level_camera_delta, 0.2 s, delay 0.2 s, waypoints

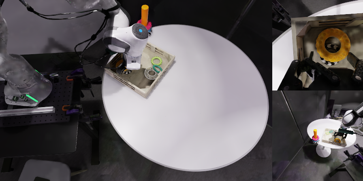R -59 801 549, -22 96 17, 65 2 76, 88. Camera 826, 0 89 45, 100 0 0

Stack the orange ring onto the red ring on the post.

R505508504499501501501
